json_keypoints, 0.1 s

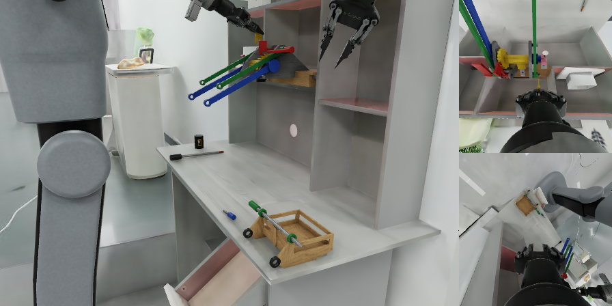R 498 -296 391, -2 54 -84, -74 55 38, 32. L 584 159 465, 87 -1 -50, 0 100 -1, 7. Camera 25 -881 410, 38 88 -28, 92 -40 0
{"right": {"points": [501.1, -361.0, 491.9, 517.6, -310.4, 381.3, 479.2, -281.8, 400.7]}, "left": {"points": [480.0, 159.6, 524.8, 584.0, 172.2, 464.7, 583.9, 145.3, 465.0]}}

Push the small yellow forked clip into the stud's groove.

{"right": {"points": [501.1, -361.1, 492.1, 517.8, -310.6, 381.4, 479.0, -281.8, 401.0]}, "left": {"points": [480.0, 159.7, 524.7, 584.0, 168.8, 464.6, 583.9, 148.8, 464.8]}}
